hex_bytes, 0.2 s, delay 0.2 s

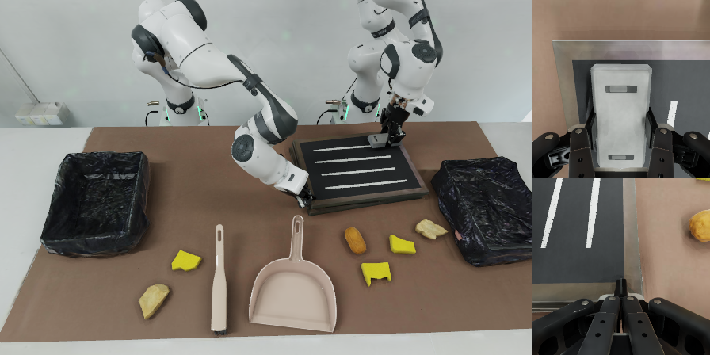R 146 823 538, 60 79 11, 13 3 -99, 1. L 435 811 784, 0 100 1, 14 1 -99, 49. Camera 889, 0 80 60, 100 0 0

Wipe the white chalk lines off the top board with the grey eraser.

800800800800800800FF880C803800812802802E7E
